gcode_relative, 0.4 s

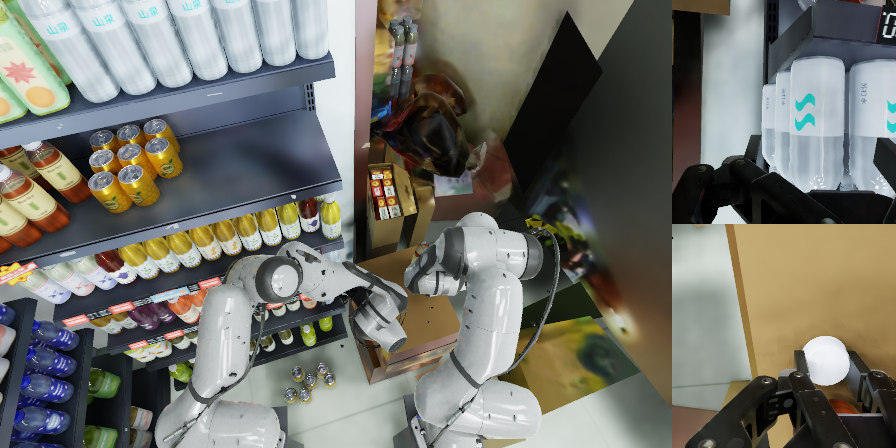R 492 -364 -624, 7 1 -100, -11 99 0, 35. L 496 -49 -502, 87 36 -34, -38 93 0, 89. Camera -86 8 740, 55 -2 -84, -8 -100 -3

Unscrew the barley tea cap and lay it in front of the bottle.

T1 G91 G1 X0.2 Y-0.1 Z-0.4 A0.0 B0.0 C0.0 S53.9
T2 G91 G1 X0.1 Y0.2 Z0.1 A0.0 B0.0 C0.0 S88.8
